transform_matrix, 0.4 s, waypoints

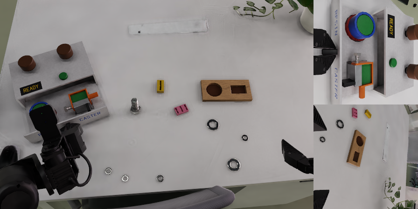R 371 -338 136, 78 22 -59, 29 -96 2, 108. L 469 264 43, 61 20 -77, 31 -95 0, 12. Camera 147 37 767, 47 -4 -88, -8 -100 0
right matrix: 0.561 0.288 0.776 0.371 0.188 -0.957 0.219 -0.338 0.807 0.023 -0.591 0.136; gripper: 0.108
left matrix: 0.734 0.308 0.606 0.469 0.236 -0.952 0.197 0.264 0.637 -0.002 -0.771 0.043; gripper: 0.012

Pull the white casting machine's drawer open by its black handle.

left matrix: 0.731 0.309 0.608 0.464 0.237 -0.951 0.198 0.262 0.640 -0.001 -0.769 0.044; gripper: 0.000
